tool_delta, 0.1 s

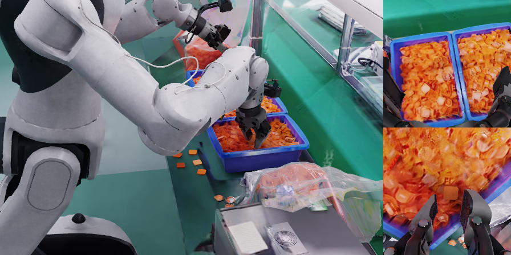R 169 703 1135, 20 95 26, 78 0 -62, 32. L 119 573 1476, 82 58 6, 5 3 -100, 121. Camera 787, 0 51 86, 100 0 0

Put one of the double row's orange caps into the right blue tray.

R494492480501500497505
